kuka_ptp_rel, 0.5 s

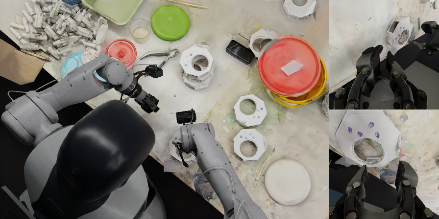R joints -15 -54 -6 -105 -21 20 80, 313 -113 78, -3 -3 -100, 81 -58 0, 53. L joints 88 -69 -78 -111 25 22 -74, 315 86 106, 15 -68 -72, 7 -72 69, 6. Camera 96 -185 1858, 13 14 -98, 71 -70 0

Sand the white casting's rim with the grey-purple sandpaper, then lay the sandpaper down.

R: PTP_REL {A1 3.19, A2 -2.22, A3 -3.06, A4 3.57, A5 3.46, A6 -0.97, A7 -0.44}
R: GRIP(54.6)
L: GRIP(7.0)
